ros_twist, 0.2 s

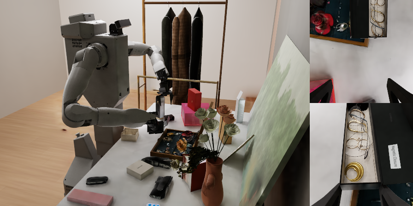R 427 -122 97, -1 71 -70, 97 18 17, 50. L 395 143 191, 25 -43 -87, -96 -20 -18, 73. Camera 946 -1665 888, -31 89 -34, 94 33 0

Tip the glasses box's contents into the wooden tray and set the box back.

right_twist: {linear: {x: 0.095, y: -0.071, z: 0.040}, angular: {x: -0.13, y: -0.30, z: 0.02}}
right_gripper: {position: 0.008}
left_twist: {linear: {x: 0.000, y: 0.000, z: 0.000}, angular: {x: 0.00, y: -0.03, z: 0.01}}
left_gripper: {position: 0.072}
